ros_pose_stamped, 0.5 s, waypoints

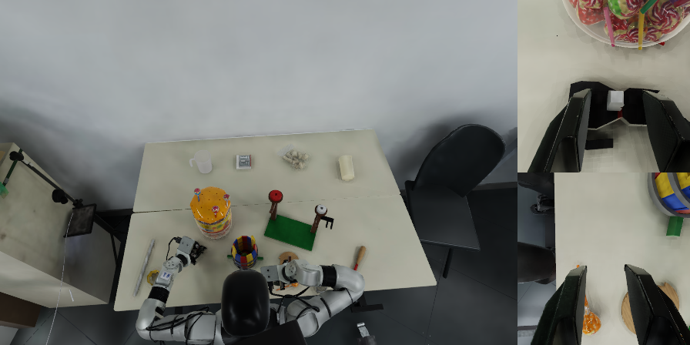R 164 -85 90, 8 40 -91, 99 4 11, 26. L 323 214 20, 70 -41 -58, -49 -87 2, 36. Camera -106 -13 1159, 57 -3 -82, -5 -100 0
right_pose: {position: {x: 0.1644, y: -0.0855, z: 0.0905}, orientation: {x: -0.668, y: -0.713, z: -0.179, w: 0.110}}
right_gripper: {position: 0.0256}
left_pose: {position: {x: 0.3230, y: 0.2138, z: 0.0198}, orientation: {x: 0.862, y: -0.221, z: 0.439, w: 0.125}}
left_gripper: {position: 0.0362}

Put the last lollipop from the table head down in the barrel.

right_pose: {position: {x: 0.1444, y: -0.1047, z: 0.0372}, orientation: {x: -0.618, y: -0.784, z: -0.032, w: 0.047}}
right_gripper: {position: 0.0262}
left_pose: {position: {x: 0.3230, y: 0.2134, z: 0.0200}, orientation: {x: 0.861, y: -0.222, z: 0.440, w: 0.125}}
left_gripper: {position: 0.0351}
